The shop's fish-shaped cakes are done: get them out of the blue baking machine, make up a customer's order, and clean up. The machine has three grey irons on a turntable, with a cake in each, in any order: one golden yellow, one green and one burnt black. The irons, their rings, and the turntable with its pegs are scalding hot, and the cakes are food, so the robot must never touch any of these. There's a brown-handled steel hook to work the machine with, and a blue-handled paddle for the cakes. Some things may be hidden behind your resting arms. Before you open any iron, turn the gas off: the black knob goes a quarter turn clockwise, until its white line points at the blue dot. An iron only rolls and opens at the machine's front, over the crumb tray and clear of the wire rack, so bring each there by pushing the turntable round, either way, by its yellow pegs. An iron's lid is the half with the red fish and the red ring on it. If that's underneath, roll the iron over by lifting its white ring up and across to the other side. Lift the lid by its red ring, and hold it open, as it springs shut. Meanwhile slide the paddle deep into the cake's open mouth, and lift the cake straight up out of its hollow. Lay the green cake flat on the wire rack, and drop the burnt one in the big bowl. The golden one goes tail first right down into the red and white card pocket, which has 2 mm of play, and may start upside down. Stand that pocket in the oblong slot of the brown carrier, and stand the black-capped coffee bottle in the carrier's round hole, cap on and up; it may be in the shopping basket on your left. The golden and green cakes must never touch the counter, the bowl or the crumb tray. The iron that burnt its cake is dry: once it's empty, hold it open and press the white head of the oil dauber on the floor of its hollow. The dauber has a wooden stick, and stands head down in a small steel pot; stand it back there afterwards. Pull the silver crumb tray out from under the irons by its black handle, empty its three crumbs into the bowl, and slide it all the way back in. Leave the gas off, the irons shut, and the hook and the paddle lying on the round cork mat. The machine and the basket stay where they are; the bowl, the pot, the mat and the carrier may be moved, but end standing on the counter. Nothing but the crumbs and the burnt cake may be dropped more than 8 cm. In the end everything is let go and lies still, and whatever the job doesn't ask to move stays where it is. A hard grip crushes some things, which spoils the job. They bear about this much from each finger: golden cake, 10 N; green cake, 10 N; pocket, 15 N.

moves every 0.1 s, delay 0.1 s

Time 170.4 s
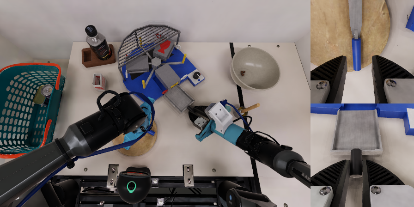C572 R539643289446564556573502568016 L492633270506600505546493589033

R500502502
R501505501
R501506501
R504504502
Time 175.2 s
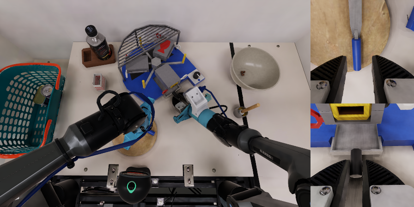C572 R524645305454562563581501559016 L492633270506600505546493589033

R500500500
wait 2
R500500500500500500524
R500500500500500500524
R500500500500500500519
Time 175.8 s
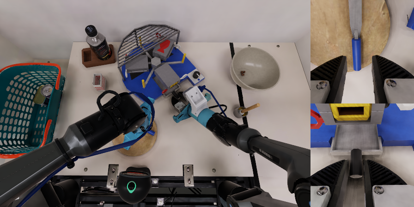C572 R524645305454562564581501558028 L492633270506600505546493589033

R501502499
R501502499
R501502499
hold
R506489492
R510477485
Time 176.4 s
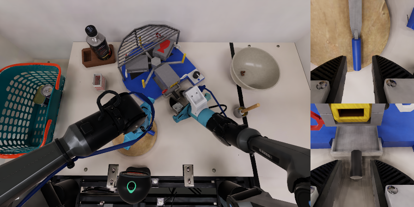C572 R524645305453561564581501558039 L492633270506600505546493589033

R514464480501500497500
R516458478503501495500
R520471480504500487500
R522486481504500481500
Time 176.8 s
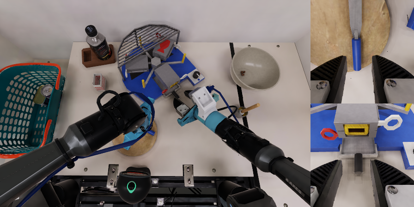C572 R527633300455560566582498558039 L492633270506600505546493589033

R524498482503498476500
R525503482501498475500
R526503483499498475500
R526503483498498475500
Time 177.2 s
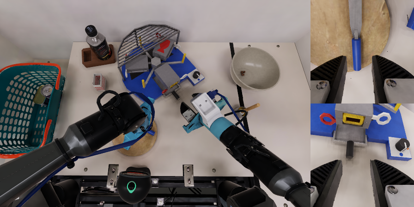C572 R534631295469568567577477559039 L492633270506600505546493589033

R527501483497497475500
R528499485496497474500
R529498485493496475500
R529498484489497478500
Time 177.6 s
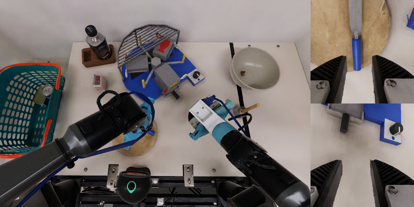C572 R542632289486577562566460564039 L492633270506600505546493589033

R528498482484498482500
R527499481481499484500
R526499481478500488500
R526501481476501492500
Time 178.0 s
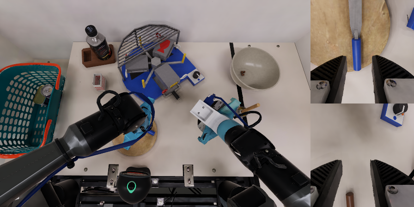C572 R550631284501588548557460572039 L492633270506600505546493589033

R525503480474501496500
R523504480474501498500
R521503480474501501500
R519502481475502503500
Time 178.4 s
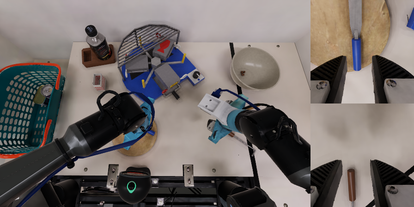C572 R558632279505597523557478579039 L492633270506600505546493589033

R512501485483501503500
R509503487487499501500
R509505488490498498500
R510505489491498497500
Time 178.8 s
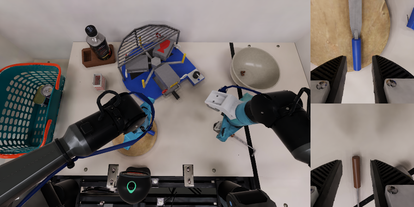C572 R562633276503600505559494581039 L492633270506600505546493589033

R510505490493499497500
R510504491493499497500
R511504491493499496500
R512504491493498496500
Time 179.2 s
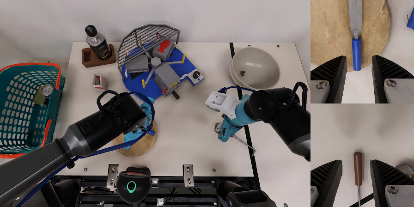C572 R563635274504600499558498581039 L492633270506600505546493589033

R510502492494498497500
R508501494496499497500
R506500495497499498500
R505499496498499498500
